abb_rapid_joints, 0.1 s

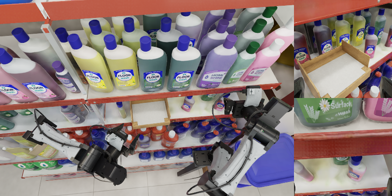R joints -42 38 65 -66 -34 -26, 190 -353 311, 85 0 -53, 0 -100 1, 98. L joints -119 45 43 -58 -78 -60, 81 115 267, 81 -56 -18, -57 -82 0, 81. Camera -136 41 959, 48 -1 -88, -3 -100 -1
T_ROB_R: MoveAbsJ [-42.0,38.3,64.6,-66.0,-34.4,-26.0], vmax, fine, tool0;
T_ROB_R: g_MoveTo 98.2;
T_ROB_L: MoveAbsJ [-118.7,44.9,43.0,-58.2,-78.3,-59.6], vmax, fine, tool0;
T_ROB_L: g_MoveTo 80.7;

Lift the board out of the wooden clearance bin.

T_ROB_R: MoveAbsJ [-37.8,35.8,61.6,-62.8,-31.2,-22.2], vmax, fine, tool0;
T_ROB_L: MoveAbsJ [-117.9,45.6,42.4,-56.7,-77.6,-57.2], vmax, fine, tool0;
T_ROB_L: g_MoveTo 80.5;
